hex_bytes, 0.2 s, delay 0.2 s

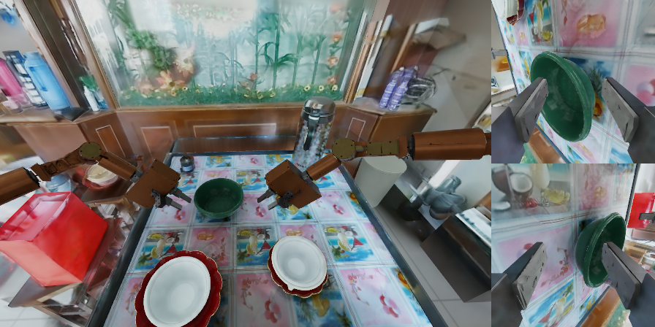R 67 492 417, -70 71 0, -71 -70 0, 40. L -201 492 416, 70 71 -1, -71 70 -1, 40. Base. Camera 597, 0 62 78, 100 0 0

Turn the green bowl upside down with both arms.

80080080080080080084E80080080080080080087487A821800
